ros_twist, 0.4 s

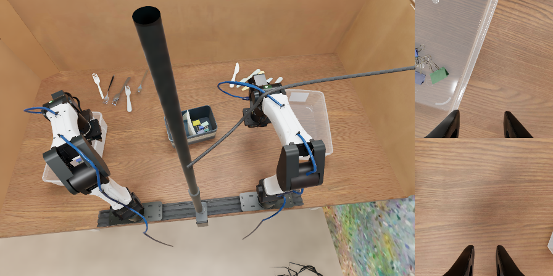R 268 -232 164, 16 0 -99, 0 -100 0, 19. L 269 388 150, 6 2 -100, 29 -96 0, 36. Camera -188 -23 965, 46 -2 -89, -9 -100 -2

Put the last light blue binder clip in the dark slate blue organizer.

right_twist: {linear: {x: 0.000, y: 0.000, z: 0.000}, angular: {x: 0.00, y: 0.00, z: 0.00}}
right_gripper: {position: 0.019}
left_twist: {linear: {x: -0.022, y: 0.143, z: -0.003}, angular: {x: 0.04, y: 0.03, z: 0.01}}
left_gripper: {position: 0.036}
